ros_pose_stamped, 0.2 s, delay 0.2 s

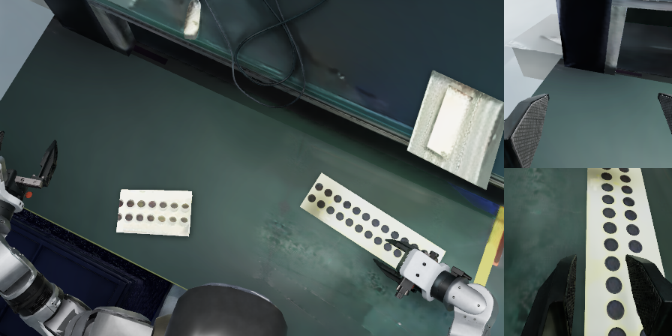R 217 -220 36, 35 76 -56, 93 -33 13, 36. L 238 392 182, 96 5 -26, 6 -100 1, 82. Camera 101 -6 959, 22 5 -97, 24 -97 0
right_pose: {position: {x: 0.2171, y: -0.2204, z: 0.0361}, orientation: {x: -0.702, y: -0.534, z: -0.416, w: 0.222}}
right_gripper: {position: 0.0355}
left_pose: {position: {x: 0.2384, y: 0.3919, z: 0.1819}, orientation: {x: -0.793, y: -0.027, z: -0.609, w: 0.013}}
left_gripper: {position: 0.0822}

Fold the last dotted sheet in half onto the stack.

right_pose: {position: {x: 0.2162, y: -0.2219, z: 0.0104}, orientation: {x: -0.716, y: -0.543, z: -0.391, w: 0.202}}
right_gripper: {position: 0.0364}
left_pose: {position: {x: 0.2383, y: 0.3918, z: 0.1821}, orientation: {x: -0.792, y: -0.026, z: -0.610, w: 0.012}}
